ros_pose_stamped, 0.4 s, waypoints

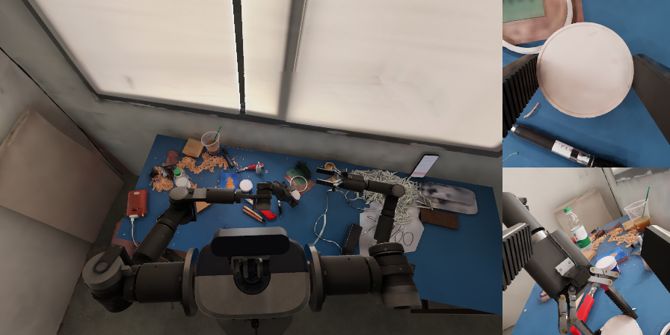R 427 -289 240, 26 97 0, 85 -23 -47, 73. L 410 -209 56, 21 -46 -86, -91 -41 0, 63. Camera -80 -3 1310, 46 0 -89, -4 -100 -1
right_pose: {position: {x: 0.4268, y: -0.2894, z: 0.2399}, orientation: {x: -0.650, y: -0.283, z: -0.439, w: 0.552}}
right_gripper: {position: 0.0728}
left_pose: {position: {x: 0.4102, y: -0.2085, z: 0.0556}, orientation: {x: 0.811, y: -0.522, z: 0.221, w: 0.144}}
left_gripper: {position: 0.0626}

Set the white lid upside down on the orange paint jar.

right_pose: {position: {x: 0.4290, y: -0.2876, z: 0.2419}, orientation: {x: -0.653, y: -0.283, z: -0.438, w: 0.550}}
right_gripper: {position: 0.0748}
left_pose: {position: {x: 0.4102, y: -0.2085, z: 0.0555}, orientation: {x: 0.811, y: -0.522, z: 0.221, w: 0.144}}
left_gripper: {position: 0.0748}
